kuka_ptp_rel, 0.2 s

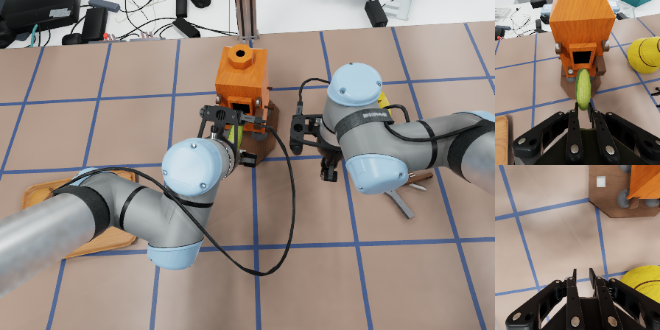R joints 98 -78 117 -131 -92 -73, 478 -178 92, 0 -1 -100, 98 -17 0, 30. L joints -114 -103 -123 -14 97 -9, 499 45 150, 49 -9 -87, -22 -97 -3, 23. Camera 166 -19 798, 42 4 -91, -3 -100 -5

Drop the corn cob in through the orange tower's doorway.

R: GRIP(29.4)
L: PTP_REL {A1 -0.04, A2 -0.44, A3 0.38, A4 -0.02, A5 0.03, A6 -0.50}
L: GRIP(0.0)
